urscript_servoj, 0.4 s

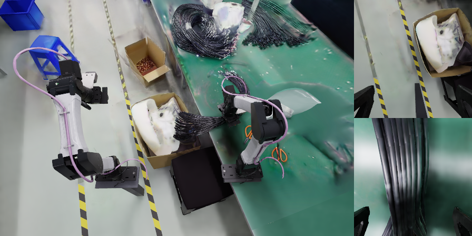R joints 9 99 52 -36 6 76, 305 -282 31, 14 -9 -99, -92 -38 -10, 90. L joints 14 74 90 -80 5 10, 269 358 308, 44 1 -90, 3 -100 0, 90. Camera -195 13 990, 47 -1 -88, -2 -100 0
servoj([0.1502, 1.7344, 0.9145, -0.6197, 0.1096, 1.3289]) # right
rq_move(0) # right
servoj([0.2373, 1.2971, 1.5678, -1.3965, 0.0911, 0.1811]) # left
rq_move(0) # left

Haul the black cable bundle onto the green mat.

servoj([0.1550, 1.7649, 0.8944, -0.5762, 0.1094, 1.3387]) # right
